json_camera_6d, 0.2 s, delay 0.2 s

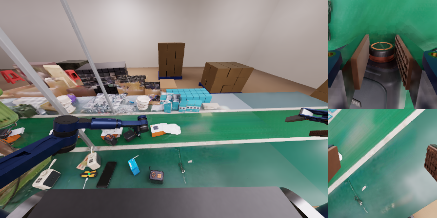R 510 67 348, 3 29 96, 78 59 -20, 75. L -270 235 884, -37 52 77, 61 76 -23, 25. Base. Camera 760, 0 -79 -62
{"right": {"position": [0.510, 0.067, 0.348], "rotation": [0.620, -0.755, 0.214, 0.784, 0.586, -0.204], "gripper": 0.075}, "left": {"position": [-0.270, 0.235, 0.884], "rotation": [0.706, -0.382, 0.596, 0.606, 0.762, -0.229], "gripper": 0.025}, "base": [0.000, 0.000, 0.000]}

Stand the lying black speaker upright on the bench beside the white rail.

{"right": {"position": [0.511, 0.067, 0.348], "rotation": [0.619, -0.755, 0.215, 0.785, 0.585, -0.203], "gripper": 0.075}, "left": {"position": [-0.263, 0.213, 0.877], "rotation": [0.619, -0.596, 0.512, 0.740, 0.662, -0.123], "gripper": 0.000}, "base": [0.000, 0.000, 0.000]}
